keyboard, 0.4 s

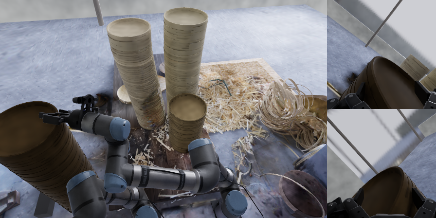R -436 540 471, -96 5 29, 25 65 72, 88. L -589 539 351, 0 14 99, 76 -64 9, 88. Camera 1320, 0 74 67, 100 0 0

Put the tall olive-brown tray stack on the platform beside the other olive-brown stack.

R> d1 r6 s2 x1 L> d1 r5 s2 x1
